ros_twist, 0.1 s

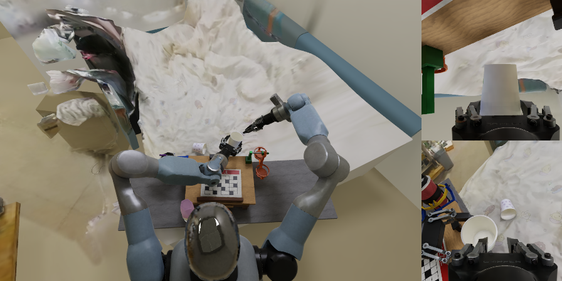R 614 -202 316, 9 68 -73, 80 -48 -35, 32. L 589 -150 285, 81 -49 -33, 55 83 12, 65. Camera -92 0 1296, 56 -2 -83, -5 -100 -2

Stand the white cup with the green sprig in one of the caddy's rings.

right_twist: {linear: {x: -0.005, y: 0.010, z: -0.012}, angular: {x: 0.01, y: 0.02, z: 0.01}}
right_gripper: {position: 0.033}
left_twist: {linear: {x: -0.003, y: -0.008, z: -0.005}, angular: {x: 0.00, y: 0.00, z: 0.00}}
left_gripper: {position: 0.059}
